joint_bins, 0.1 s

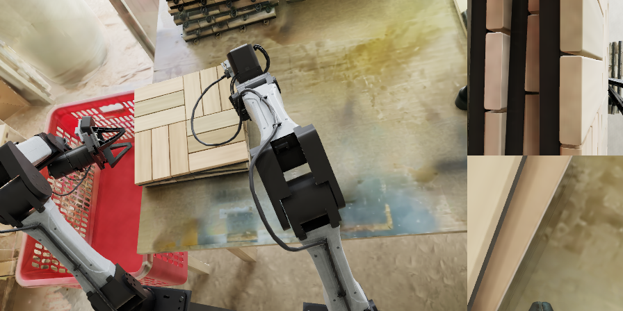R joints 25 127 97 -28 -5 -8, 495 15 75, 46 31 -83, 56 -83 0, 0. L joints 41 134 87 -57 74 21, 397 361 64, 58 -77 -27, 8 -28 96, 75. Camera -4 -213 857, 39 29 -88, 12 -96 -26

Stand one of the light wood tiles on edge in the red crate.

129 128 129 128 129 128 0 128 128 128 128 128 128 193
